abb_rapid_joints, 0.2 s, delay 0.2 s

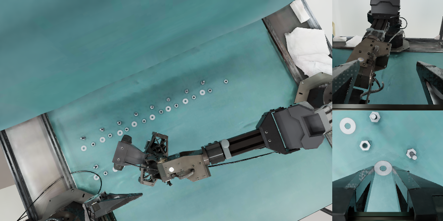R joints -6 57 -51 -10 72 37, 98 155 45, 19 20 -96, 75 -66 1, 19. L joints 1 -57 69 -2 -15 1, 8 183 307, 3 -100 3, -100 -3 0, 62. Camera 136 75 760, 10 -5 -99, -42 -91 0
T_ROB_R: MoveAbsJ [-6.5,56.8,-51.2,-9.8,71.7,37.5], vmax, fine, tool0;
T_ROB_R: g_MoveTo 18.6;
T_ROB_L: MoveAbsJ [0.8,-56.7,69.4,-1.6,-14.6,1.2], vmax, fine, tool0;
T_ROB_L: g_MoveTo 62.4;

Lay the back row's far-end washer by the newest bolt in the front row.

T_ROB_R: MoveAbsJ [-6.5,58.2,-49.1,-10.1,68.7,38.1], vmax, fine, tool0;
T_ROB_R: g_MoveTo 0.0;
